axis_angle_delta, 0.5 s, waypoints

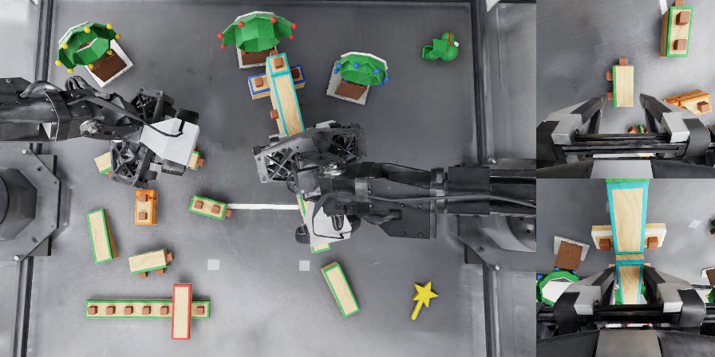R 114 -57 123, 45 13 -88, -27 96 1, 31. L 97 157 59, -6 -25 -97, -97 24 0, 46. Camera -7 -11 712, 9 -1 -100, 2 -100 1

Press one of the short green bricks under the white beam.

right gripper: 0.0
left position: -0.3 -0.9 -3.0; rotation: -0.20 -0.17 -0.97 0.1; gripper: 4.5
